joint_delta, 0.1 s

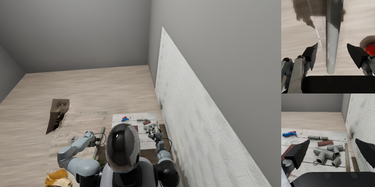R joints -97 72 30 129 14 -13 2, 421 -207 433, 95 15 -27, 15 -99 -1, 92. L joints 21 -40 48 -54 103 -31 -2, 469 449 70, 27 -4 -96, 13 99 -1, 62. Camera -123 -64 1553, 68 -2 -74, -4 -100 -1

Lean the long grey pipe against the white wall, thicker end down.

R500492497500506502508500 L497445512592520520470497
